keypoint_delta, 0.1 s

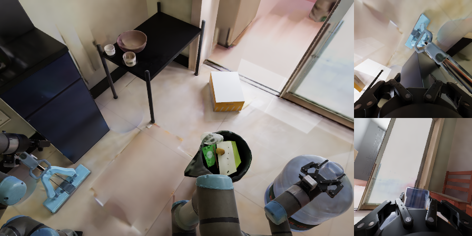R 620 804 289, 85 -15 50, 46 -26 -85, 66. L -620 856 428, 1 89 45, -100 0 3, 88. Camera 1278, 0 83 55, 100 0 0

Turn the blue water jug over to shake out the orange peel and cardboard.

R498505501518490467485518533
